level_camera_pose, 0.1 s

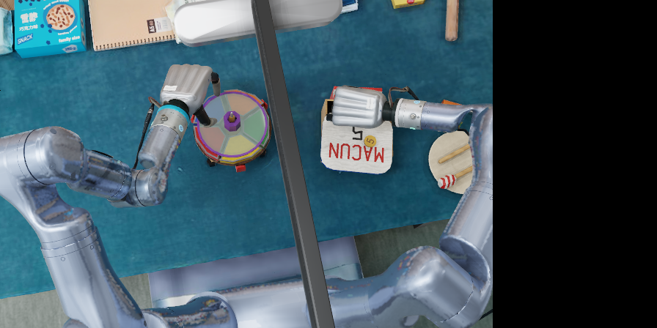R 223 1138 454, 0 98 18, -100 0 4, 13, tips -8 105 112, -23 115 143, -29 85 92, -45 83 82, -60 78 70. L -63 1001 417, 48 87 -4, 12 -2 99, 49, tips -1 88 123, 15 128 146, 19 66 66, 34 65 59, 50 71 53. Camera 1221, 0 96 29, 100 0 0
R556784363500598518400500504013t500500500i500500500m500500500r500500500l500500500 L484750354548587496512498599049t500500500i500500500m500500500r500500500l500500500

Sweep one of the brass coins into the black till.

R556784363500598518400500504012 L484750354548587495513498599055
